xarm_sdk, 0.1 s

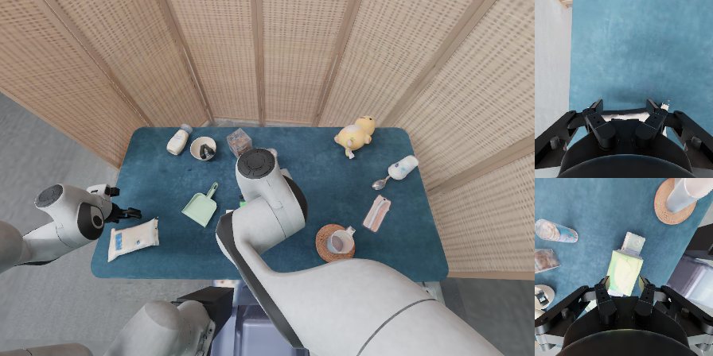R 384 18 213, 1 0 -100, -91 -41 -1, 58. L 344 573 34, 2 0 -100, 25 -97 0, 84. Camera 213 -18 869, 39 4 -92, 7 -100 -1
right.set_servo_cartesian([384.3, 18.2, 213.3, -179.2, -0.3, -66.1])
right.set_gripper_position(578)
left.set_servo_cartesian([343.7, 573.5, 33.7, -180.0, -0.9, 14.3])
left.set_gripper_position(836)

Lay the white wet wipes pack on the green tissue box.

right.set_servo_cartesian([384.7, 69.5, 192.3, -179.8, -0.1, -67.6])
left.set_servo_cartesian([338.8, 589.7, 46.6, -180.4, 0.1, 4.6])
